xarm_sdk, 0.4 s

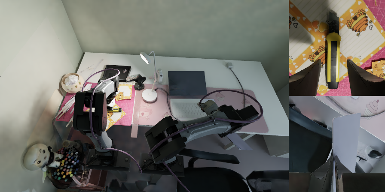R 140 -395 163, 44 -18 -88, 51 -75 41, 3. L 278 198 50, 1 50 -87, 99 13 9, 42. Camera -163 -49 856, 55 4 -83, 8 -100 1
right.set_servo_cartesian([139.7, -394.8, 162.8, 155.2, -13.7, 40.6])
right.set_gripper_position(31)
left.set_servo_cartesian([278.0, 198.3, 49.8, 174.3, -29.2, 100.1])
left.set_gripper_position(411)

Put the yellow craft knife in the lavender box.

right.set_servo_cartesian([139.8, -394.9, 163.0, 155.2, -13.7, 40.6])
right.set_gripper_position(0)
left.set_servo_cartesian([284.0, 197.2, 33.4, 178.2, -29.6, 97.1])
left.set_gripper_position(421)
